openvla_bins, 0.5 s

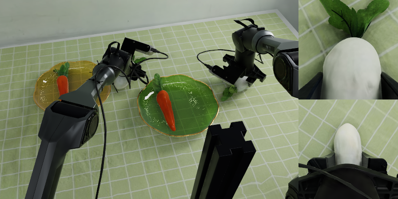R 314 -67 1025, 23 45 86, 72 51 -46, 48. L -77 -100 1046, 5 4 100, 94 34 -6, 47. Camera 757, 0 -65 -76

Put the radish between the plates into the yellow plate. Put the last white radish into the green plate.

115 99 81 139 140 160 112 109 110 78 123 117 110 112
